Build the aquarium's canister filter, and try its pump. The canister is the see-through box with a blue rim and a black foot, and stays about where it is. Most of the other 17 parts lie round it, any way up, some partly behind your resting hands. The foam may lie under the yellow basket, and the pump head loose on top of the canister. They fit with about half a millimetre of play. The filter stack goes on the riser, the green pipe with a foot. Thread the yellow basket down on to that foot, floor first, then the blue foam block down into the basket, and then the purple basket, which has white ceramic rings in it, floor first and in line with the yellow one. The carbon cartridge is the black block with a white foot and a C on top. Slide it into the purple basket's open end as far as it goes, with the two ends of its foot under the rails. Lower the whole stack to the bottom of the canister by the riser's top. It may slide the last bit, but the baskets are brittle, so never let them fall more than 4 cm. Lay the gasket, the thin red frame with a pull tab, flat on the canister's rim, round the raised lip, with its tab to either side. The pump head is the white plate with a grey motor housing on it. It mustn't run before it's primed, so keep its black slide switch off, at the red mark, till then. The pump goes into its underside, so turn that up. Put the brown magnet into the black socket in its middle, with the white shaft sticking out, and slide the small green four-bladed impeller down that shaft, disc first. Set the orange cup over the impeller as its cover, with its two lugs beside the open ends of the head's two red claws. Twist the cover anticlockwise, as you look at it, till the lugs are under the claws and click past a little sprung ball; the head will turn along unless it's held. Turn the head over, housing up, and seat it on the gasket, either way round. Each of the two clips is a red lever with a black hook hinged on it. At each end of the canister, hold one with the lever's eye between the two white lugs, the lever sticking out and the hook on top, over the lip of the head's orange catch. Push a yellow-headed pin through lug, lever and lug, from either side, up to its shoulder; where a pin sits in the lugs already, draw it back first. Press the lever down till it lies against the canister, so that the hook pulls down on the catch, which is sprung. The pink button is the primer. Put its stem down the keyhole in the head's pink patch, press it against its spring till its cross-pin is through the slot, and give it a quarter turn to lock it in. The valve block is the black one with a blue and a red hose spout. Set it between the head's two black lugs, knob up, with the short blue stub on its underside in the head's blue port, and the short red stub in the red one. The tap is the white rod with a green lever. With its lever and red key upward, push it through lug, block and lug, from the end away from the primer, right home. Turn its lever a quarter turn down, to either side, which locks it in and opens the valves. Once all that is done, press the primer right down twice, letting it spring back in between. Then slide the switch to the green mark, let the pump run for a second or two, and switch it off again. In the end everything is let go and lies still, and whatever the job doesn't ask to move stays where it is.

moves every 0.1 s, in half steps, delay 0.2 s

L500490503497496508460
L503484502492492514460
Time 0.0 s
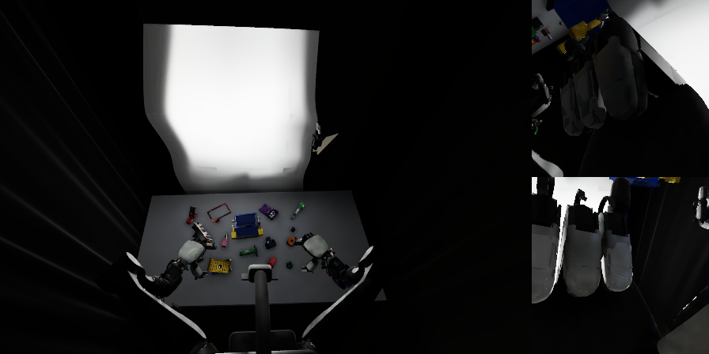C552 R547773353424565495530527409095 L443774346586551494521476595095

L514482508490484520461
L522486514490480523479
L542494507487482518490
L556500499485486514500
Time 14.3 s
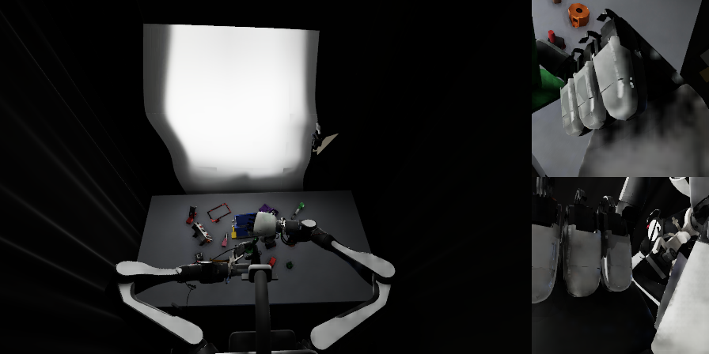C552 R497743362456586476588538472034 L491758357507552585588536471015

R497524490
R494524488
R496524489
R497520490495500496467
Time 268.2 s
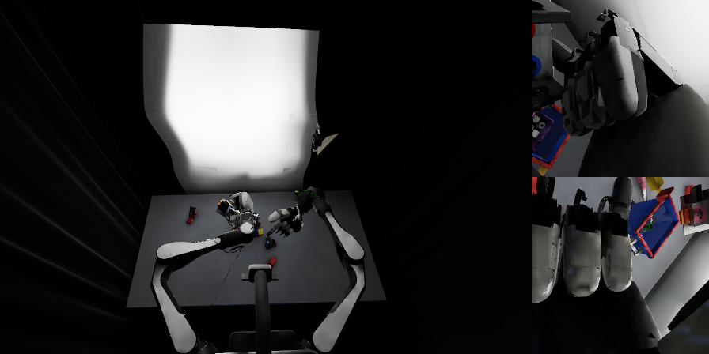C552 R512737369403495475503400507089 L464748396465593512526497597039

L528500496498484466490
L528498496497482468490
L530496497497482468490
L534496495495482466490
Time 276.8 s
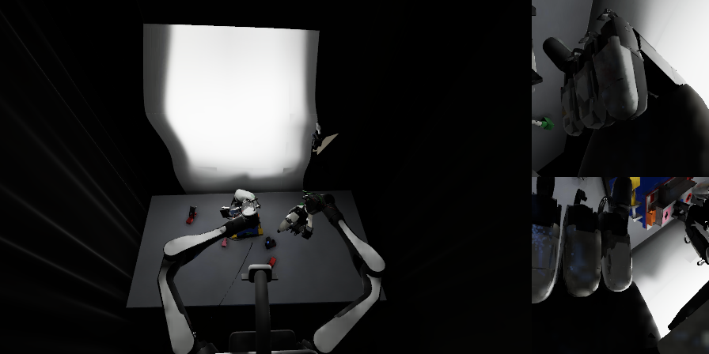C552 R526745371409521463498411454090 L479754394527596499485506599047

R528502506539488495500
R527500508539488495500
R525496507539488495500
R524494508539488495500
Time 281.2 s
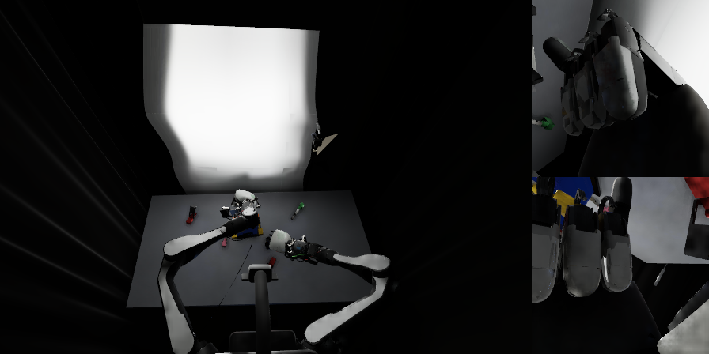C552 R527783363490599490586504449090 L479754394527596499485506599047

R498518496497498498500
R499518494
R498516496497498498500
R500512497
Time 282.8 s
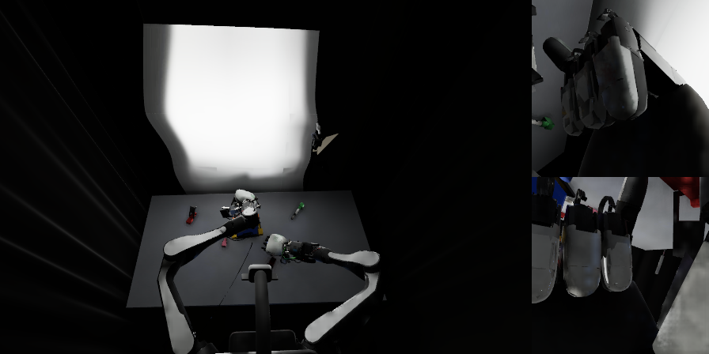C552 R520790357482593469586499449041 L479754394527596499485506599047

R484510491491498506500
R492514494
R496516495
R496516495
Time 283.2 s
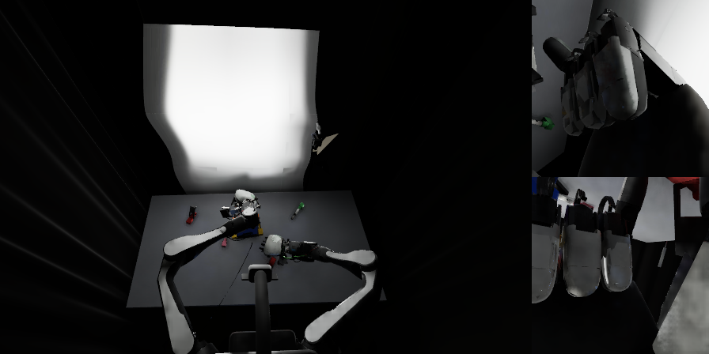C552 R518791355479591463587500450041 L479754394527596499485506599047

R495516494
R496516495
R496514495
R497508498500500500460
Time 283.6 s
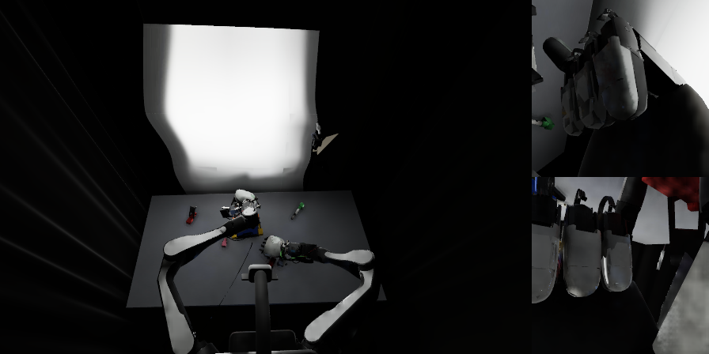C552 R517794355479591463587499450041 L479754394527596499485506599047

R498506496500500500460
R501504496500500500475
R501502496500500500482
R501502498498500499482
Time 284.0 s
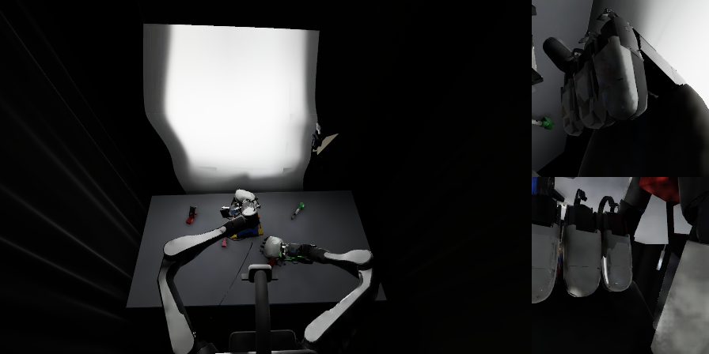C552 R517795355478591464587501450022 L479754394527596499485506599047

R501502498500500497482
hold
hold
hold
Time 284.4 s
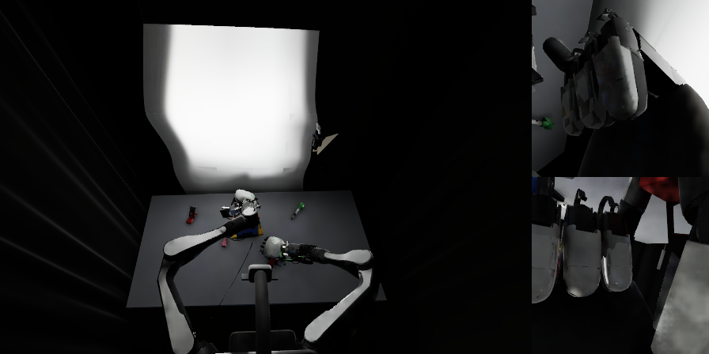C552 R517795354478590463586501450022 L479754394527596499485506599047

hold
R500472503502500501490 L500488500502510501500
R500444503 L502474501502518501500
R495420506505502506490 L500466503501524498500
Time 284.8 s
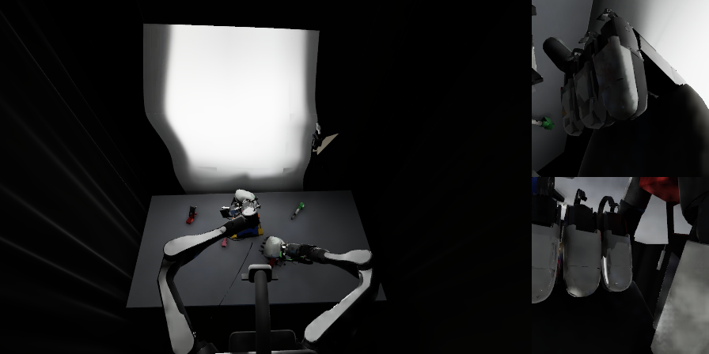C552 R517795354479591463587500450022 L479754394526597498486506599047

R490404520512504514490 L498464506501526498500
R490412517511504516490 L496470505500522500500
R489418527512510517490 L498474509502526501540
R488418539514514518490 L500476513502532501540
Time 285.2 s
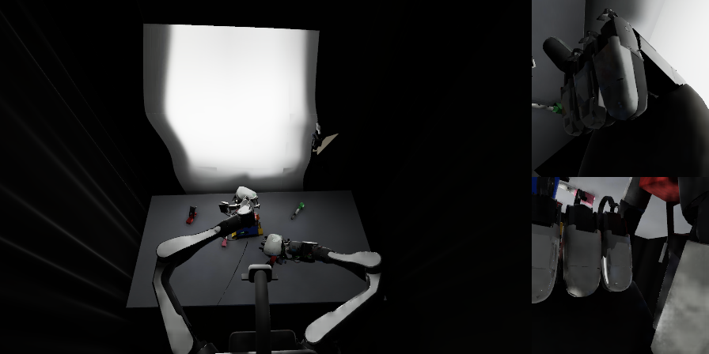C552 R517784354478591466586502449022 L479748395524597494502505600047

R489438532512510514490 L502484511501522498538
R489452544512514514490 L498490516501518498524
R487460560511522516490 L495492524502526501515
R486464552508518516490 L500494520501522498509
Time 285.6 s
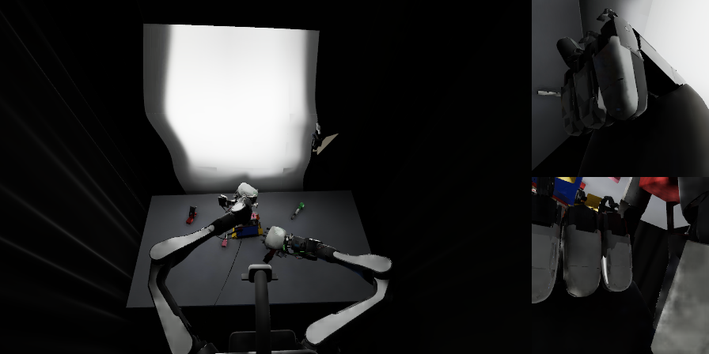C552 R517774360470592475582511443022 L479744397521597491520504598081

R489468557508520513490 L497492523500520497506
R494468568509526514490 L496492525500526500505
R494470561508522513490 L501494521500520497500
R497472563506524512490 L500494523501520496500
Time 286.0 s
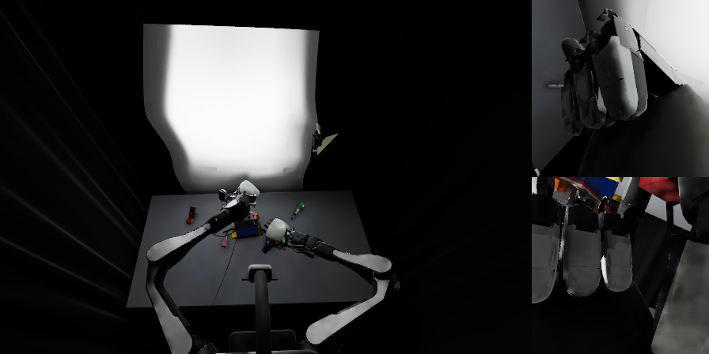C552 R517770370462591485572519433022 L479742400517598488538505593089

R503474572506530512490 L501494526501528498500
R499474557504524511490 L503494520501520496500
R503478555502526511490 L503494520499516494500
R509480564500532510490 L502494524501524498500
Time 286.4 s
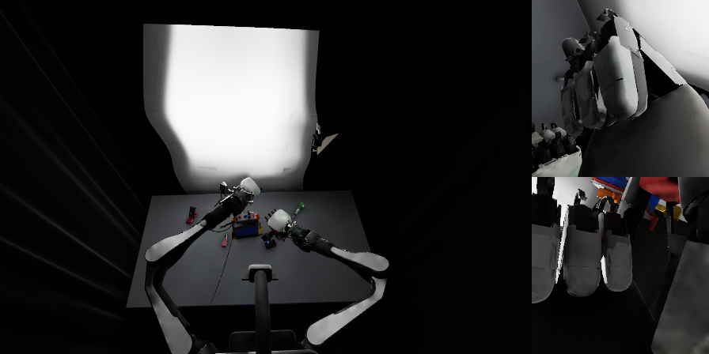C552 R519768381457590494559523422022 L479741405513598487553504584089

R511482568497536510490 L504492528500526497500
R510484566496536509490 L506492525498524493500
R505488554492532511490 L511494521496522495500
R499490544489528512490 L510496520496522495500
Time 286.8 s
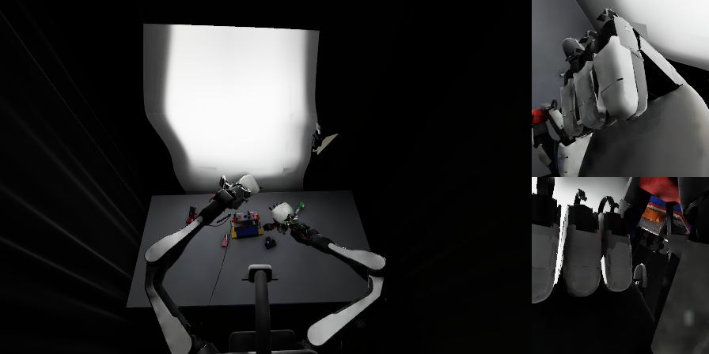C552 R522767391456590501542522412022 L478740410508599487567504574090

R495490536487526510490 L511498518496526495500
R490490533484524511490 L511500516495528496500
R479490524482520514490 L513506510496530495500
R473490522484516515490 L515508506498532493500
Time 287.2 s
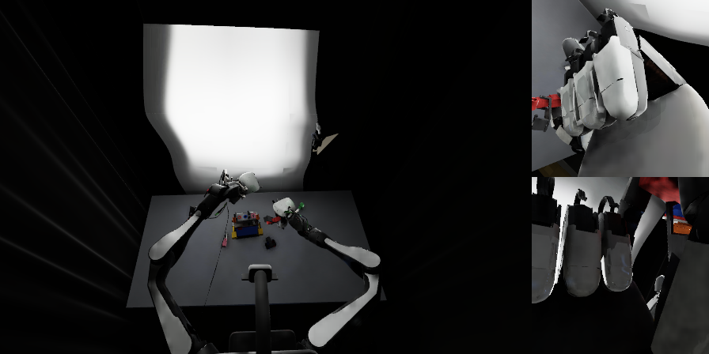C552 R523768397453588500526513404022 L478739415505599487580504560090

R468494519486512512490 L514516501496534495500
R470498517487510510490 L510522497497532498500
R478498513491508508490 L509516494497522498500
R483498510496506505490 L509508494497508498500
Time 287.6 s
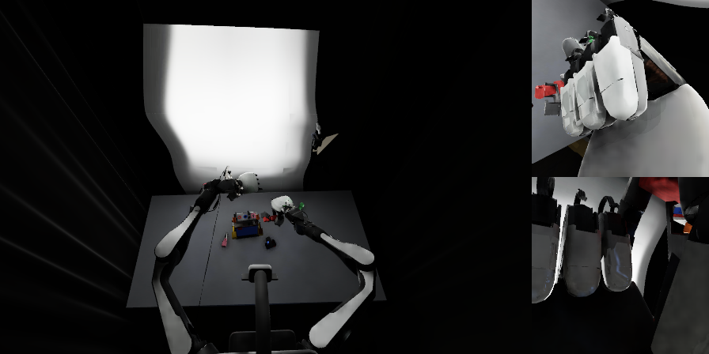C552 R519769399448585493518503402022 L479740417503599488592502540090

R487498508499506502490 L507502498
R488500506500506500490 L506500499
R491502506500506500490
R491502506500506500490
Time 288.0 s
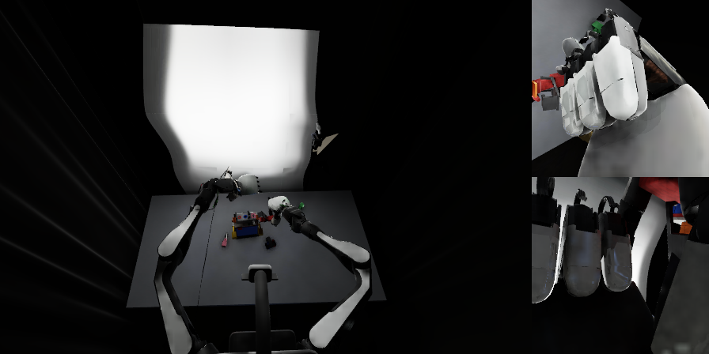C552 R515770399446584490518500402022 L479742416503599487594502534090

R494502505500506500490
R498502506500506500490
R501500506498506499490
R502498504
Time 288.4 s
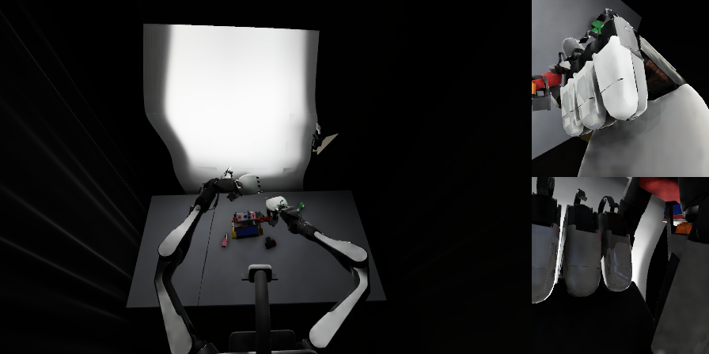C552 R512771399446584491517500402022 L480742416503599486594502534090

R502496504499506502490
R504496505
R505496506
R504496505
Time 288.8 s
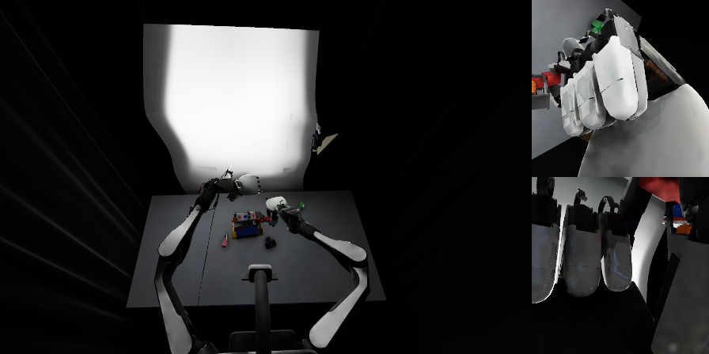C552 R512771399446584490517499401022 L480742416503599486594502534090

R502496504
R502496504
R500496503
hold
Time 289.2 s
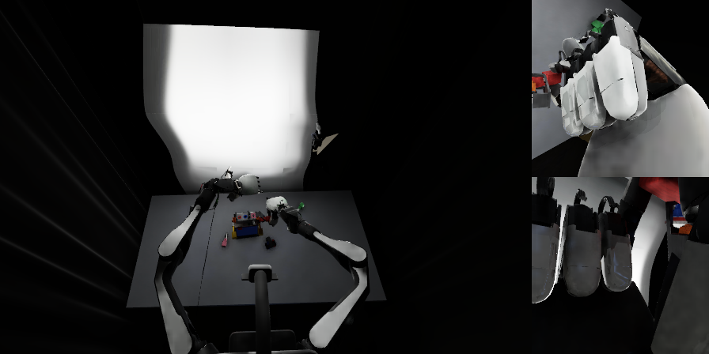C552 R513771400446584491515499401022 L480742416503599486594502534090

hold
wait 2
R504502498
R507502498500502497490
R507502498
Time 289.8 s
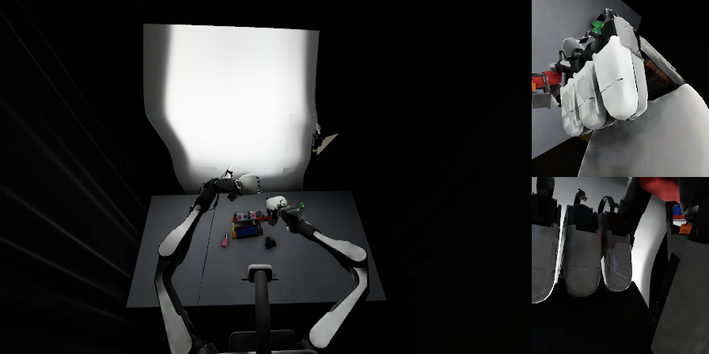C552 R512771400445583491515499401022 L480742416503599486594502534090

hold
hold
hold
hold
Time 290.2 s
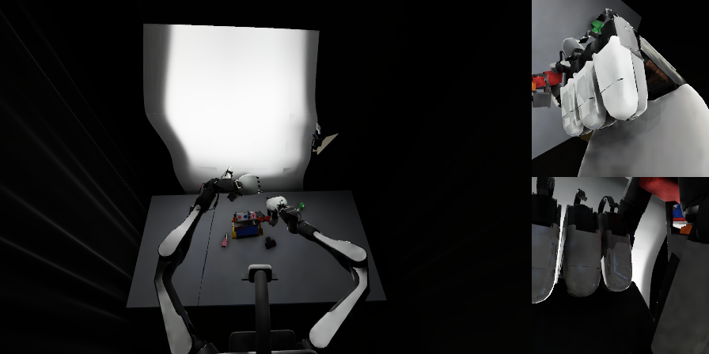C552 R513771399446584491514499401022 L480742416503599486594502534090

R500502500
R497504500500498500490
R498506503
R499510502
R500512503
R498514499
R500512497
R502512497
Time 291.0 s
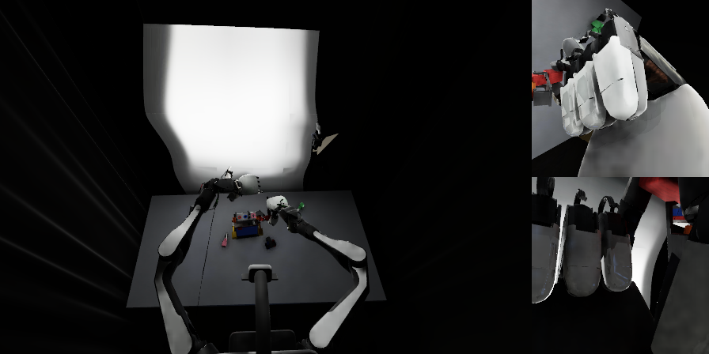C552 R513771401446584492514500401022 L480742416503599486594502534090

R504512495
R504512495
R502510497
R502508497
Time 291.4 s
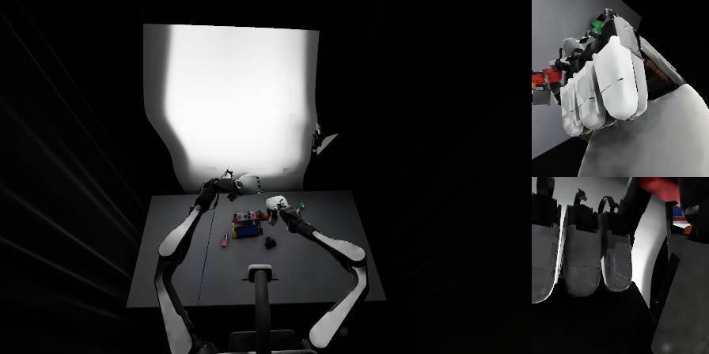C552 R513772401446584492514500401022 L480742416503599486594502534090

R502506497
R502506497
R501506498
R501506498
R501504498
hold
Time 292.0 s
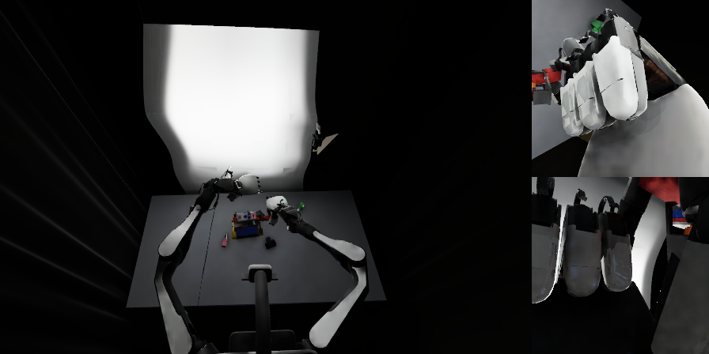C552 R513772401445583492514499401022 L480742416503599486594502534090

hold
R499496502
R498492503
R498492503
